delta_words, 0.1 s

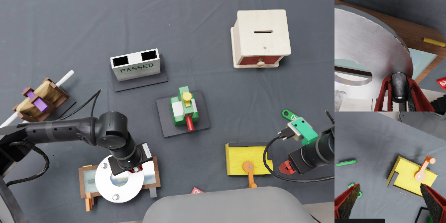R 333 734 38, 1 100 -8, -90 -3 -43, 98. L -85 831 17, 14 93 -33, 92 0 40, 14. Camera 921, 0 98 22, 100 0 0

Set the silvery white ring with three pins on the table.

R right 1 down 1 near 2 L left 1 up 9 away 2 tipaway 0 close 14
